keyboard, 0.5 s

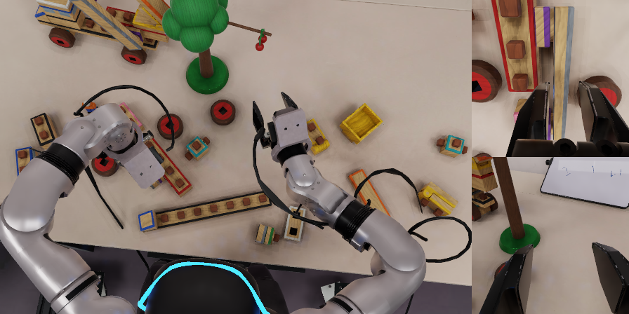R 61 793 324, -30 20 93, 95 -1 31, 48. L -195 857 235, 0 100 -5, -77 -3 -63, 25. Camera 917, 0 96 27, 100 0 0

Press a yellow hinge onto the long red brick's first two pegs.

R> d50 f30 s29 k7 q3 l3 L> a1
